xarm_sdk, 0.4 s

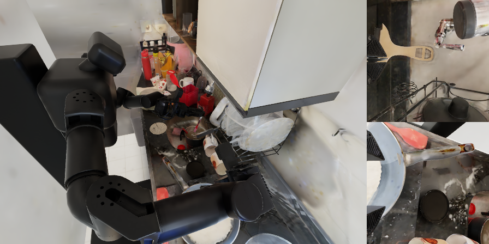R 367 -390 204, -20 48 -86, 98 19 -12, 63. L 507 72 175, 94 -10 -34, -8 -99 7, 7. Camera 181 -679 837, 20 72 -67, 96 -27 0
right.set_servo_cartesian([366.9, -389.9, 204.2, -172.1, -30.2, 96.9])
right.set_gripper_position(516)
left.set_servo_cartesian([507.4, 71.7, 174.7, 168.3, -70.0, 6.4])
left.set_gripper_position(56)

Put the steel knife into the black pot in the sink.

right.set_servo_cartesian([368.9, -396.4, 204.0, -171.6, -30.4, 95.6])
right.set_gripper_position(525)
left.set_servo_cartesian([510.0, 68.2, 131.6, 169.7, -67.7, 5.1])
left.set_gripper_position(0)
